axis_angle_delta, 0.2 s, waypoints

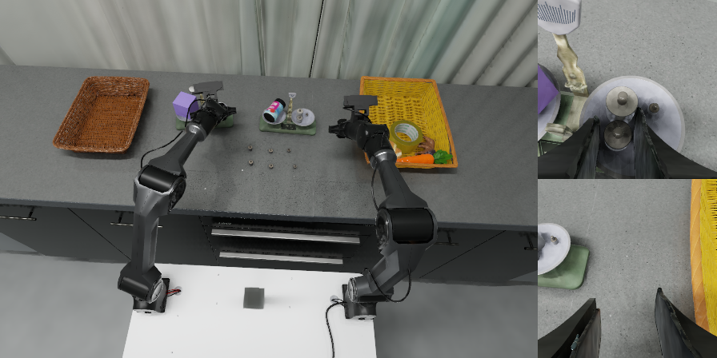R 466 -263 123, 71 5 -70, 6 -100 -1, 36. L 563 163 61, 69 16 -71, 22 -98 -1, 26. Camera -174 -18 882, 51 -1 -86, 2 -100 2

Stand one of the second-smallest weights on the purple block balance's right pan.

right rotation: -0.38 0.15 0.91 0.1; gripper: 3.7
left position: 0.0 -0.1 0.3; rotation: -0.24 -0.80 -0.54 0.4; gripper: 2.5
